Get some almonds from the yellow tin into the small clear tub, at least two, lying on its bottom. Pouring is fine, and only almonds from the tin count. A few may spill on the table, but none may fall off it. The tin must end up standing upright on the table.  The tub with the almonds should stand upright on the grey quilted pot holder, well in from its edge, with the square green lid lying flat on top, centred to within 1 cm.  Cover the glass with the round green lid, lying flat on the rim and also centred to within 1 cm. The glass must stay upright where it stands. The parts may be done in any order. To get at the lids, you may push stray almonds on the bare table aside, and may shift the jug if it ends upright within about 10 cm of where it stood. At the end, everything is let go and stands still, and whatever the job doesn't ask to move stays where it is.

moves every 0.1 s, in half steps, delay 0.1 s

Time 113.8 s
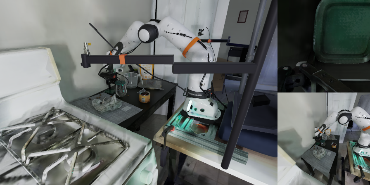C524 R443635566499600499412499548087e519506500

hold
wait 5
R506484501
R511466502
R522426506
R532388506
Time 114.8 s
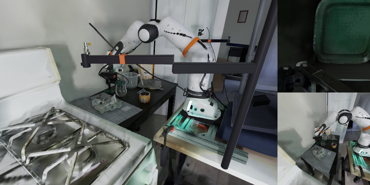C524 R442633567498600500412499547087e521504500

R538344505
R545316499
R551302498
R556302497495502495490
R591340517497504495490
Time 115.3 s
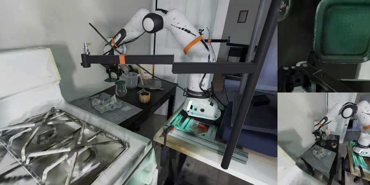C524 R446603571497600500412497547087e529490498

R622380537497506495490
R652436558497506495490
R669472571495506497490
R674492576495506497490
R670496576498506498490
